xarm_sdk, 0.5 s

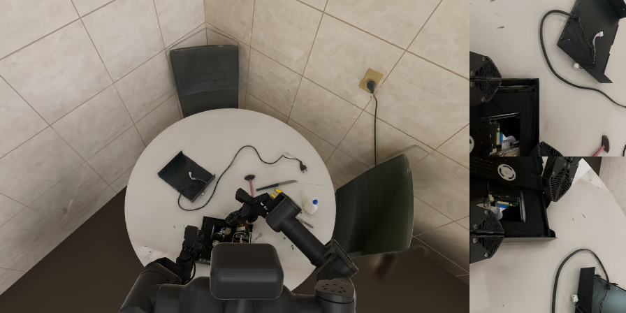R 356 56 39, -15 68 -72, 96 -8 -28, 5. L 280 180 40, 68 -6 -73, -8 -100 1, 2. Camera 13 21 1236, 49 3 -87, 9 -100 2
right.set_servo_cartesian([356.4, 56.2, 39.4, -159.0, -39.9, 71.6])
right.set_gripper_position(35)
left.set_servo_cartesian([280.4, 180.4, 40.0, 179.5, -42.9, -4.4])
left.set_gripper_position(20)

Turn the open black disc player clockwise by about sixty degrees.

right.set_servo_cartesian([347.0, 27.7, 44.4, -158.5, -40.1, 54.3])
right.set_gripper_position(0)
left.set_servo_cartesian([311.5, 168.8, 43.4, 179.7, -42.9, -21.6])
left.set_gripper_position(0)
